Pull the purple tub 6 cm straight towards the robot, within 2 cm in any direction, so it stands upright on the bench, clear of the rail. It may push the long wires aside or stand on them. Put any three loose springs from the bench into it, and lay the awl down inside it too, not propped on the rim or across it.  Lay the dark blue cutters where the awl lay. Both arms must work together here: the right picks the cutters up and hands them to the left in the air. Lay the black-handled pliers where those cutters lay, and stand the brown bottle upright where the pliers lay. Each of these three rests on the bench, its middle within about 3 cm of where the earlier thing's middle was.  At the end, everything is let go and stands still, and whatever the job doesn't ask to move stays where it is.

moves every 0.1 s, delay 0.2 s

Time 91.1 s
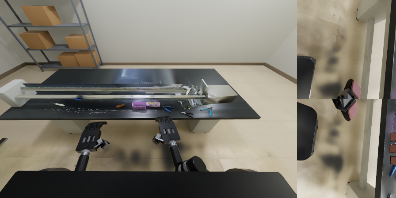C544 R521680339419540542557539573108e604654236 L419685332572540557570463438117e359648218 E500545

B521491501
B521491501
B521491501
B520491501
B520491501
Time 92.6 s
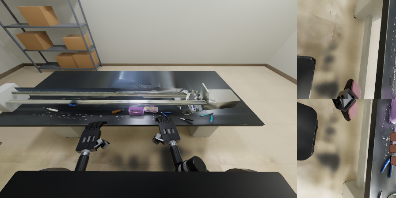C545 R520681338418540542556539573108e604656237 L417686331571540558570463439117e359649216 E500545

B521491501
B521491501
B521491501
B521491501
B520491501
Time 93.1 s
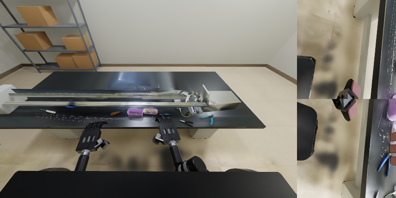C545 R519684336418540541556539573108e603658235 L416689329571540558570463439117e358652213 E500545

B520491501
B520491501
B521492501
B521492501
B521492501
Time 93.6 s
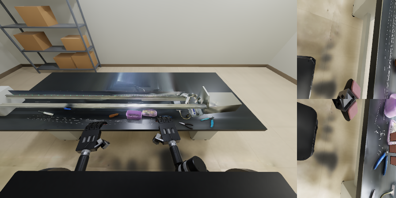C545 R523685334418540541556539574108e608659233 L421690326571540558571463440117e363653210 E500545

B521491501
B521491501
B520491501
B520491501
B520491501
